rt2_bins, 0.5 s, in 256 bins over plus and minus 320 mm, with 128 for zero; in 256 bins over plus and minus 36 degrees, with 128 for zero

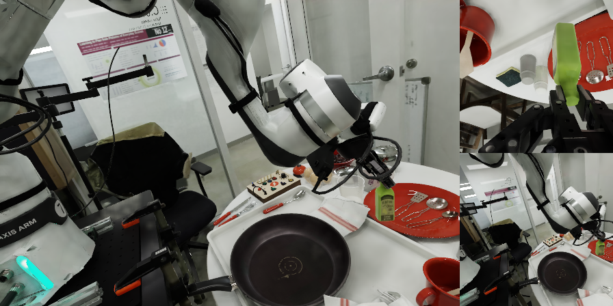R 706 -153 210, 42 -22 -88, 49 87 1, 17. Camera 259 -473 548, 28 90 -34, 89 -38 -27

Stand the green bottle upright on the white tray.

0 96 171 129 128 128 135 255
